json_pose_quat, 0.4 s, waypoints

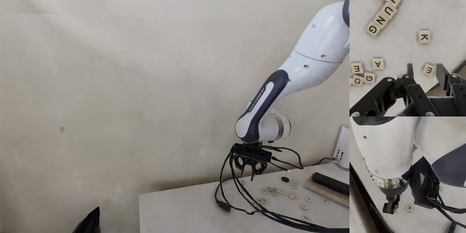R 598 -14 56, -1 1 -100, 79 61 0, 38. Camera 113 523 545, 89 -34 -30, -36 -93 0
{"arm": {"position": [0.598, -0.014, 0.056], "rotation": [0.004, -0.440, -0.898, -0.001], "gripper": 0.038}}

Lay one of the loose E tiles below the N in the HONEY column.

{"arm": {"position": [0.621, -0.017, 0.032], "rotation": [0.002, -0.574, -0.819, 0.001]}}
